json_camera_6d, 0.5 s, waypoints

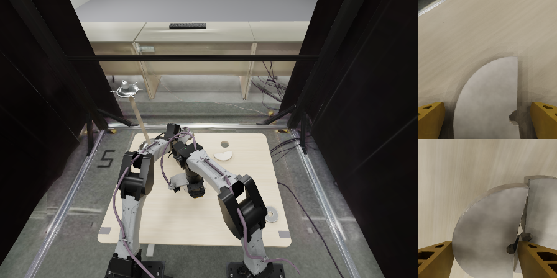R -56 206 772, 2 65 76, -25 -73 64, 55. L -124 51 1025, 36 15 92, 82 43 -39, 75. Camera 830, -1 -64 -76
{"right": {"position": [-0.056, 0.206, 0.772], "rotation": [-0.968, 0.205, -0.146, -0.251, -0.728, 0.638], "gripper": 0.055}, "left": {"position": [-0.124, 0.051, 1.025], "rotation": [0.453, -0.891, -0.036, 0.816, 0.430, -0.386], "gripper": 0.075}}

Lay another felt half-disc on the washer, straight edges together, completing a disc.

{"right": {"position": [-0.056, 0.205, 0.773], "rotation": [-0.968, 0.205, -0.147, -0.251, -0.729, 0.637], "gripper": 0.076}, "left": {"position": [-0.126, 0.051, 1.024], "rotation": [0.453, -0.891, -0.036, 0.816, 0.430, -0.386], "gripper": 0.036}}
